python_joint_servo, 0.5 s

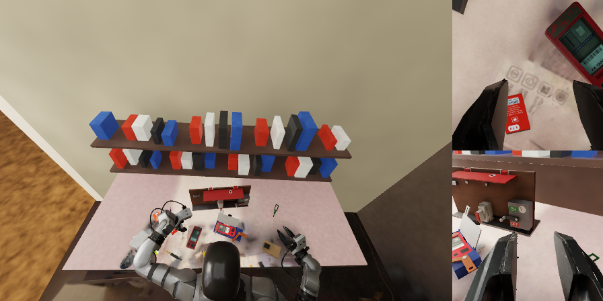R joints 18 -42 -51 -23 55 27 54, 237 -265 182, 84 54 -7, 54 -84 -1, 29. L joints -55 86 -38 -10 -28 56 -67, 275 228 66, 17 -31 -93, -85 -53 2, 53. Camera -69 12 1021, 70 1 -72, 4 -100 3
right.servo_j([0.319, -0.728, -0.887, -0.394, 0.968, 0.478, 0.938])
right.gripper.move(0.029)
left.servo_j([-0.963, 1.496, -0.662, -0.172, -0.481, 0.980, -1.169])
left.gripper.move(0.053)

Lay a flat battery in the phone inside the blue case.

right.gripper.move(0.031)
left.servo_j([-0.881, 1.521, -0.595, -0.113, -0.420, 0.989, -1.202])
left.gripper.move(0.052)
